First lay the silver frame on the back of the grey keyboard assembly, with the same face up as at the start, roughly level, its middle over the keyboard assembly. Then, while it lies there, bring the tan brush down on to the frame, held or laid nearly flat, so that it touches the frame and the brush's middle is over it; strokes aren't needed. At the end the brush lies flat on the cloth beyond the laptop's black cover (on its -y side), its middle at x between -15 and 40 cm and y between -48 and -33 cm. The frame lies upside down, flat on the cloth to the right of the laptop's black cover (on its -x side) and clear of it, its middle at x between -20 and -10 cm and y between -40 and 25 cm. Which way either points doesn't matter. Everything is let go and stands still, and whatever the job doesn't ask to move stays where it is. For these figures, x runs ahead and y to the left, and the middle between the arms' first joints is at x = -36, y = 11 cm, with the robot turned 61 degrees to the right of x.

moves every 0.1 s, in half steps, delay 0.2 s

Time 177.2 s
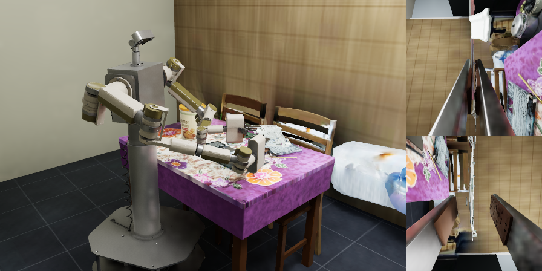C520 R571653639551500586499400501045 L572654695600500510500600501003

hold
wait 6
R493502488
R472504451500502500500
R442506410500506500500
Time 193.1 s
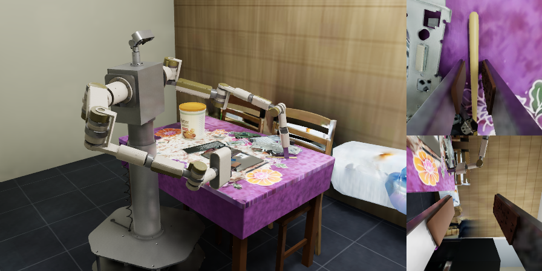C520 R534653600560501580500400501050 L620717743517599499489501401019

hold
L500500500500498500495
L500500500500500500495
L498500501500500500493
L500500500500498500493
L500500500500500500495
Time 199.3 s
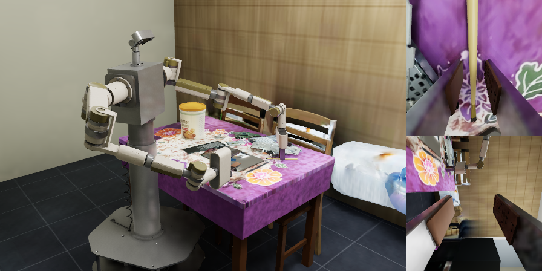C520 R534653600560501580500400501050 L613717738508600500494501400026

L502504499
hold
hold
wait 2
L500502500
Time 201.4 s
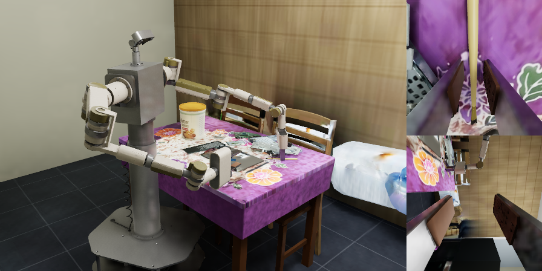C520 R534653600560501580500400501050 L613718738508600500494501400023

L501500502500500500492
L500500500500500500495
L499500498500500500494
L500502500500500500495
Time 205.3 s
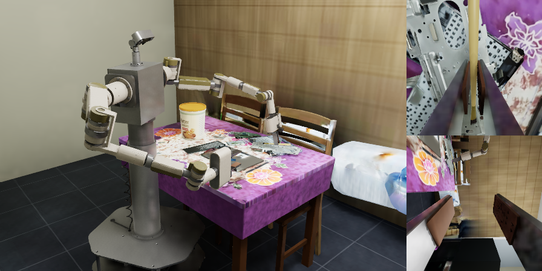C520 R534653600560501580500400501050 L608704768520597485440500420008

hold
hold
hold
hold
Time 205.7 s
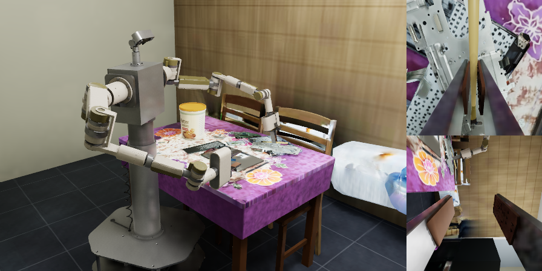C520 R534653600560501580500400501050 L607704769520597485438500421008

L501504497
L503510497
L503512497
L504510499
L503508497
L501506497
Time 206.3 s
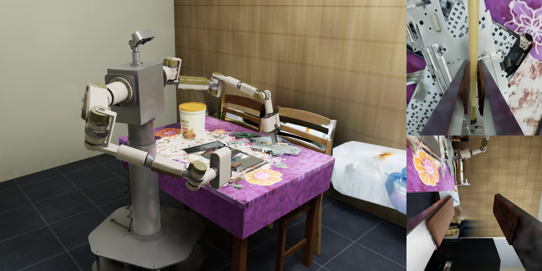C520 R534653600560501580500400501050 L607706768520597485438500421008

L501506497
L502506499
L502506499
L501506497
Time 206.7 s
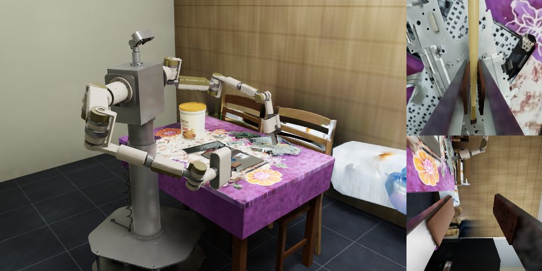C520 R534653600560501580500400501050 L608707768520597485438500421008

L501504497
L502504499
L502504499
L502504499
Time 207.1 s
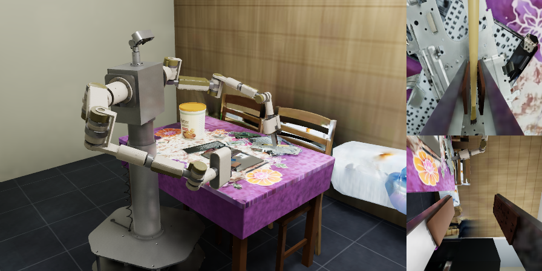C520 R534653600560501580500400501050 L608709768520597485438500421008

L501504497
L501504497
L501504497
L501506497
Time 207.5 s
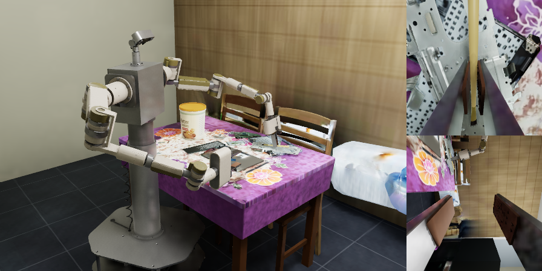C520 R534653600560501580500400501050 L609709767520597485438500421008

L502506499
L500504500
hold
hold
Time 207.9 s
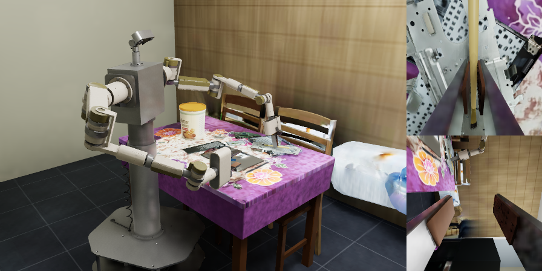C520 R534653600560501580500400501050 L609710767520597485438500421008

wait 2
L499496492
L499486468499492503500
L497472439499484504500
L492460420501480504500
L491452410501476504500
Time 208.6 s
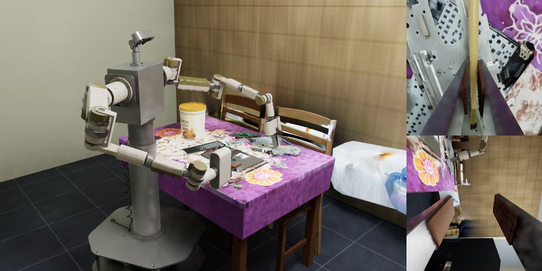C520 R534653600560501580500400501050 L608708761519597486444499417008

L488450409501476504500
L487452416503480503500
L490460436503484501500
L491474458500490500500
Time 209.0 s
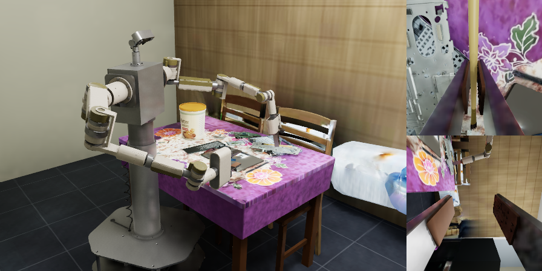C520 R534653600560501580500400501050 L606699745518598490458499409008

L496490482
hold
hold
hold
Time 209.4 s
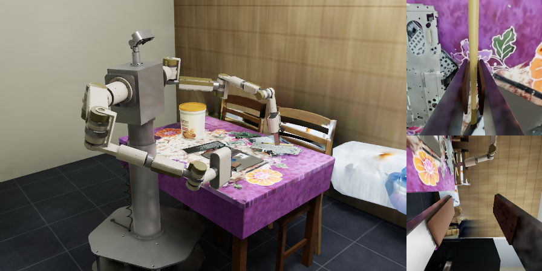C520 R534653600560501580500400501050 L605695738518598492464499407008

hold
L504506492
L506522470501492502500
L507542442501484504500
L501558419501480504500
L492568407501476504500
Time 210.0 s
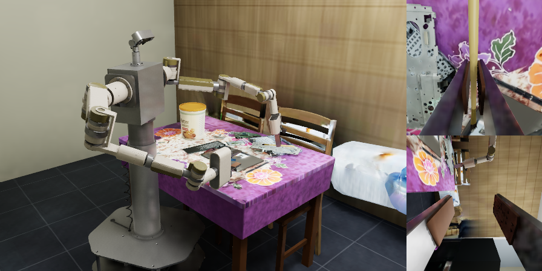C520 R534653600560501580500400501050 L606698734518598494469499405008

L479568407502476506500
L471560413502478506500
L469548432501484504500
L478530457501492502500
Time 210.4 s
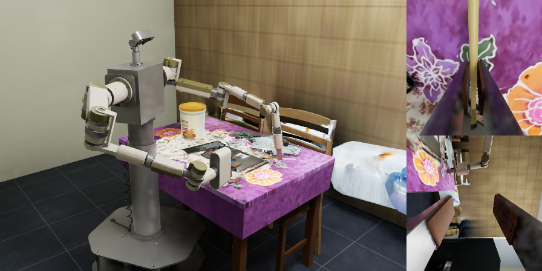C520 R534653600560501580500400501050 L604711716515599498488500401008

L489512481
L497502497
hold
hold
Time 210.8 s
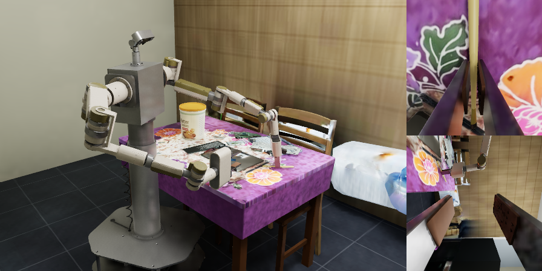C520 R534653600560501580500400501050 L601717708514599499493500400008

hold
hold
L500500500500500500540
L500498500500500500540
L500494500500500500540
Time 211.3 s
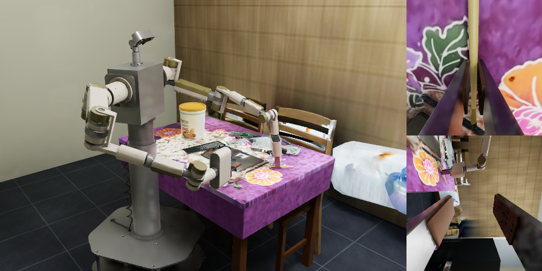C520 R534653600560501580500400501050 L601717709514599499493500400028

L499490498500500500537
L500482500500500500521
L502474499
L502472499
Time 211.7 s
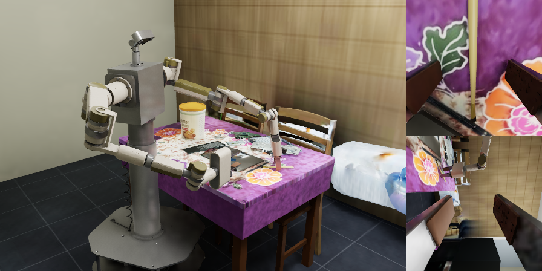C520 R534653600560501580500400501050 L601715709514599499493500400084

L500472500
L501470502
L500478500
L499480504
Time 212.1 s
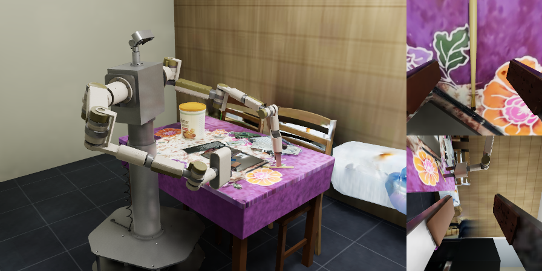C520 R534653600560501580500400501050 L601710709514599499493500400084

L498476507
L499474509
L497474510
L497474510
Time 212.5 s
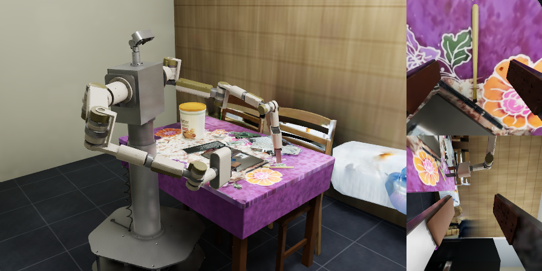C520 R534653600560501580500400501050 L600704710514599499493500400084

L497474510
L497474510
L499478509
L499490504
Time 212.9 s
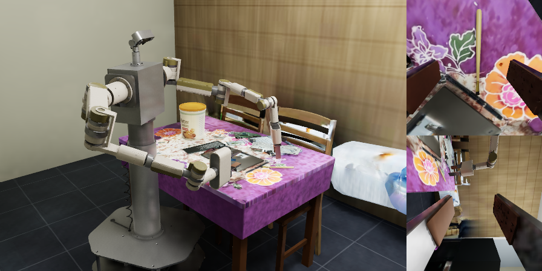C520 R534653600560501580500400501050 L599699712514599499493500400084

hold
hold
hold
L496506512506500500500
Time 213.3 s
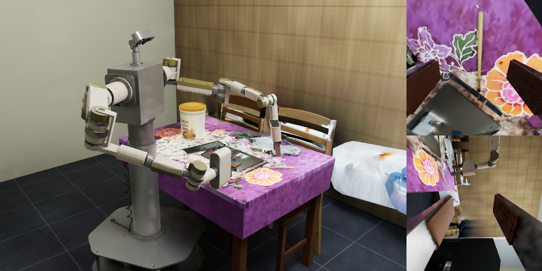C520 R534653600560501580500400501050 L599697712514599499493500400084

L485520541519504500500
L474532575534510500500
L463536605547514502500
L461526627558514501500
L458512630561514499500
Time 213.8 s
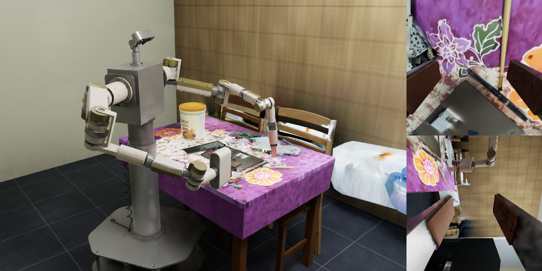C520 R534653600560501580500400501050 L594702728515596523487525404084

L460492625563512497500
L462474612559510494500
L462466590553506494500
L466464570546504492500
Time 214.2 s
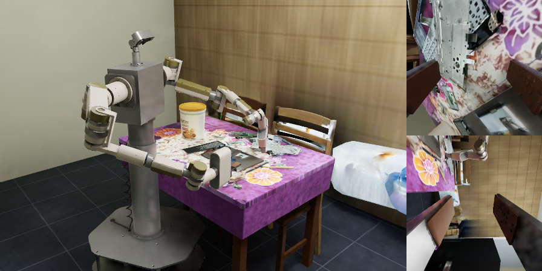C520 R534653600560501580500400501050 L586700756521574564481567428084

L471466544534504494500
L485480523518502496500
L492496507
L498500501
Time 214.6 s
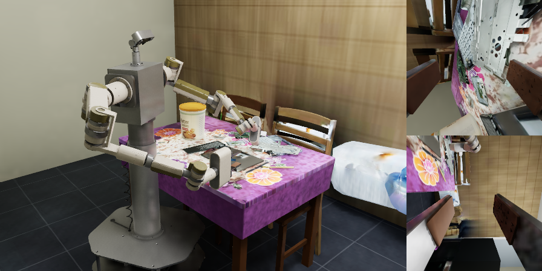C520 R534653600560501580500400501050 L580693767525555579483583447084

hold
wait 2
L503516503506500498500
L508550510517500494500
L501572515525500493500
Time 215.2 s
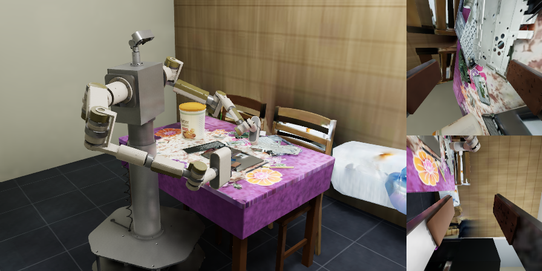C520 R534653600560501580500400501050 L580693768526552581484585450084

L493560511519500495500
L492528503508500499500
L497506499
hold
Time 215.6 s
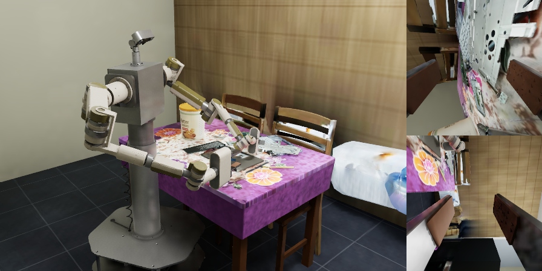C520 R534653600560501580500400501050 L580705770527540587487592462084

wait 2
L502500506
L503500509502500499500
L503500509504500499500
L503500508
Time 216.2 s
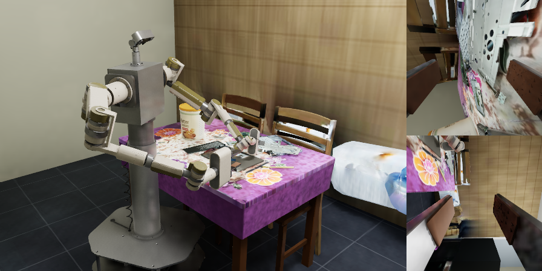C520 R534653600560501580500400501050 L580705771528540587487592462084

L501502508504500499500
L501500508
L500502506
L503500508
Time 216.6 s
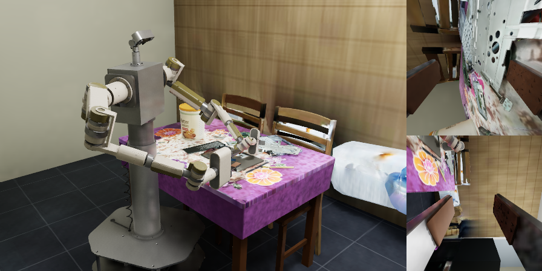C520 R534653600560501580500400501050 L581705773528537588488593465084

L502500506502500499500
L502500506
L501502504
L501502504502500499500
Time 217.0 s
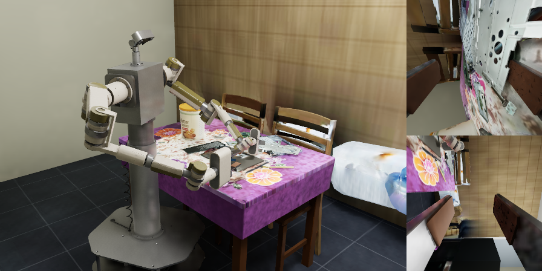C520 R534653600560501580500400501050 L581705774528537589489593465084

L502500506
L502500506
L501500504502500499500
L501500504
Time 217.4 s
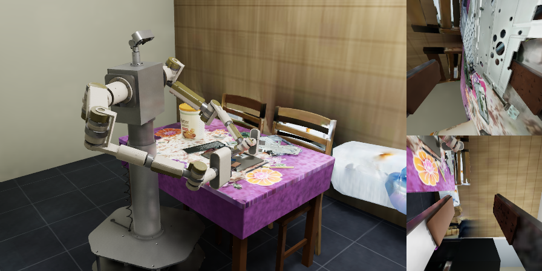C520 R534653600560501580500400501050 L582705775528536589489593466084

L499502504
L502500506502500499500
L502500506
hold
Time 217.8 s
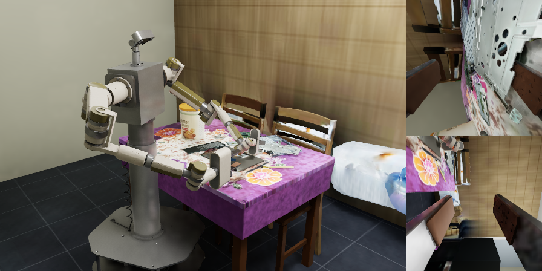C520 R534653600560501580500400501050 L582705776529534589489594467084

hold
hold
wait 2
L499496498501500502460
L501494496501500502460
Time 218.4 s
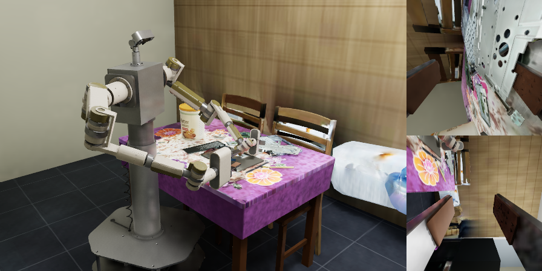C520 R534653600560501580500400501050 L582705776529534590489594468084

L501492496501500502460
L501492496501500502460
L500490494501500502469
L500490494501500502486
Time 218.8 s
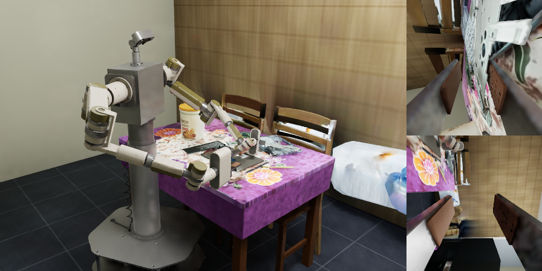C520 R534653600560501580500400501050 L582704776528534590488594468023

L501496497
hold
hold
hold
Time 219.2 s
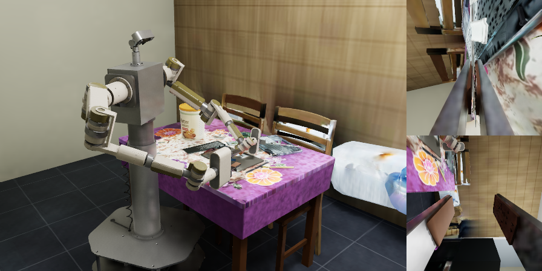C520 R534653600560501580500400501050 L582703775528534590486594468003

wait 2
L504496499
L518484496493500505499
L535470492483500511499
L550452484475500513499
L558434477469502515499
L561420468463506515499
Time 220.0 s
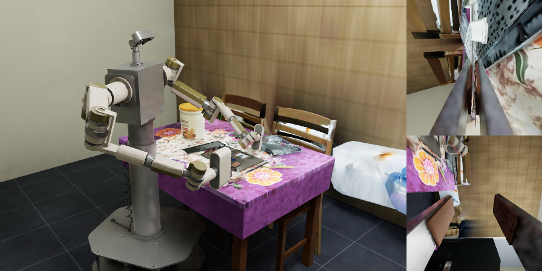C520 R534653600560501580500400501050 L588698773525546585479588458003

L559404457459508515499
L553388447455512516499
L544374439454518514499
L529364434455520510499
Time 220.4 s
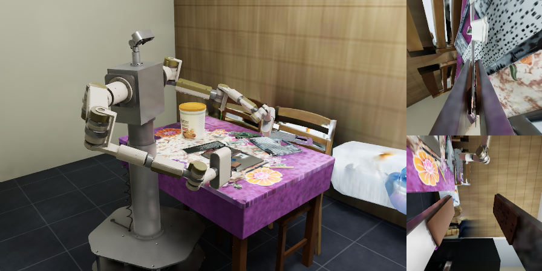C520 R534653600560501580500400501050 L600679763522573565465568435003

L516362433454522508499
L506364434458524507499
L496372442465522504499
L491390452470520500499
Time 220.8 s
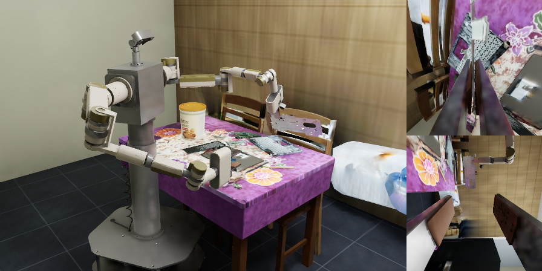C520 R534653600560501580500400501050 L604650747523592532448540424002

L489414464478516499499
L491450482489508500499
L498482494
hold
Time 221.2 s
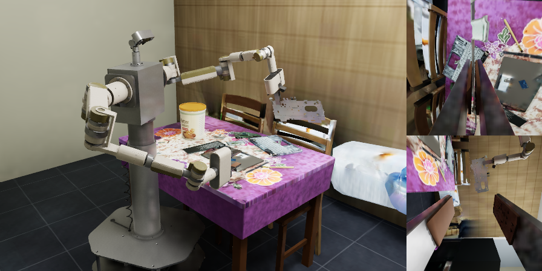C520 R534653600560501580500400501050 L602632739526596514439527425003

hold
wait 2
L494512494498502505499
L477544477495508515499
L453584457490514525499
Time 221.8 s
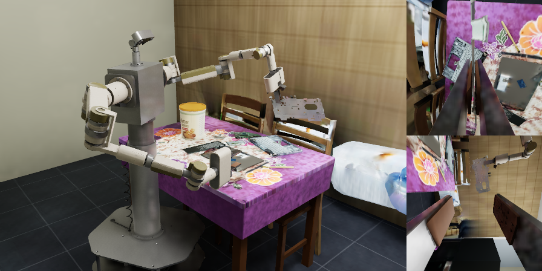C520 R534653600560501580500400501050 L602633738525596512438525425003

L424620442486518537499
L396640429480522545499
L370646417473522554499
L353640417470520558499
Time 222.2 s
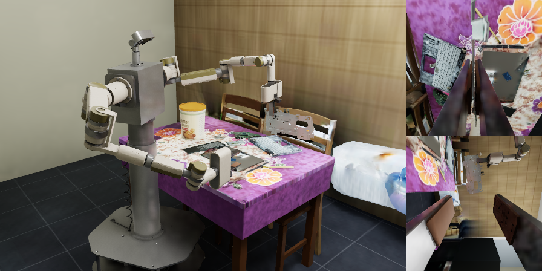C520 R534653600560501580500400501050 L586656726500600499426499433002

L338626411466516559499
L335606415464512560499
L336580417462506558499
L353556423464500553499
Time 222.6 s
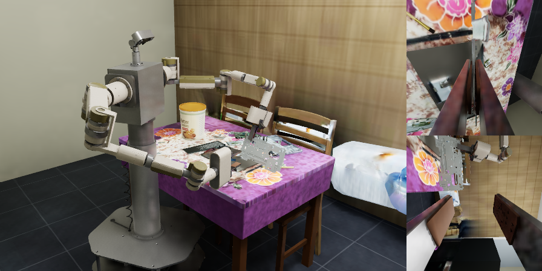C520 R534653600560501580500400501050 L557680709461590479427456448002

L373540435467498550499
L392524443471494542499
L417512453476492534499
L444508469484494525499
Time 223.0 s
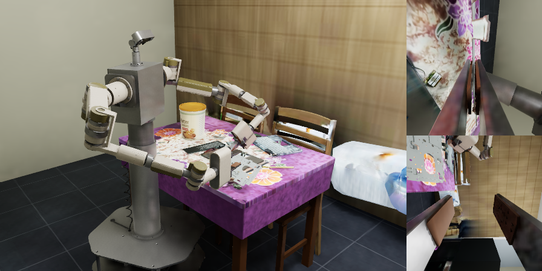C520 R534653600560501580500400501050 L524691691430555456456417467002

L470504481490496514499
L489502493
hold
hold
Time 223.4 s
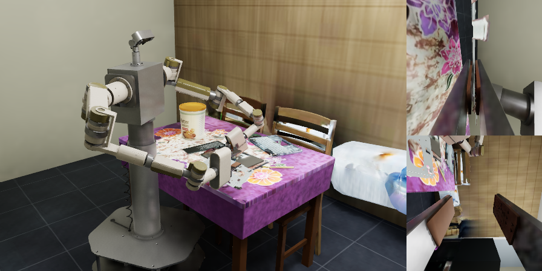C520 R534653600560501580500400501050 L516692686425542449467409473003

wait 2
L502526495500498500499
L508574487500492500499
L506584487500492500499
L501542496
